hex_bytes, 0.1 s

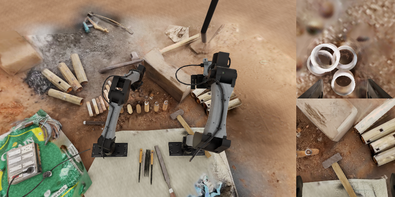R 272 662 430, 1 89 45, 100 0 -2, 98. L -114 1039 644, -22 95 21, 71 1 71, 48. Camera 1064, 0 89 46, 100 0 0

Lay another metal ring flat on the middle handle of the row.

8008008008008008000008058007FD80080080083F
